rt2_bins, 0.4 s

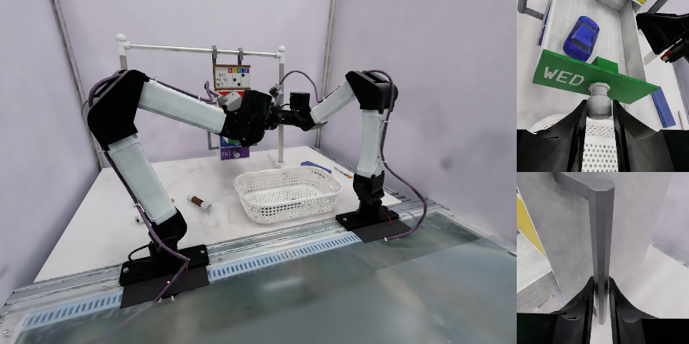R 444 -78 237, 70 71 0, 71 -70 -2, 12. L 251 21 241, 98 -9 -16, 0 -87 49, 23. Camera -499 243 456, 86 -30 -40, -33 -94 0

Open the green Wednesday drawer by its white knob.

0 129 126 128 126 126 125 255 118 127 128 128 128 129 255
